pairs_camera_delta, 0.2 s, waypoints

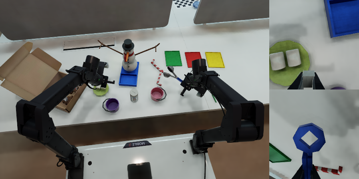R 279 -40 876, -10 4 99, -58 81 -9, 11. L -167 -38 856, 21 10 97, 96 18 -23, 14. Camera 824, -2 -49 -87

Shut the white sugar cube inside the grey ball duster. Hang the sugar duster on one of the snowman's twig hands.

R: position x=-31 y=-24 z=-14 rotation rx=+12.0 ry=-1.5 rz=-0.6 grip=-11 | L: position x=+26 y=-26 z=-30 rotation rx=+6.3 ry=+8.7 rz=+7.6 grip=-14
